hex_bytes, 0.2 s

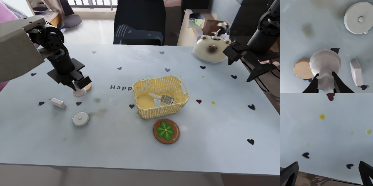R 355 330 369, 0 100 0, -28 0 96, 89. L -246 399 352, 0 100 2, -62 1 -78, 19. Base. Head 0 51. Camera 492, 0 78 63, 100 0 0

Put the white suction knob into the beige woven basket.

80080080080080080002980781182A7ED806801F5A800800800800800
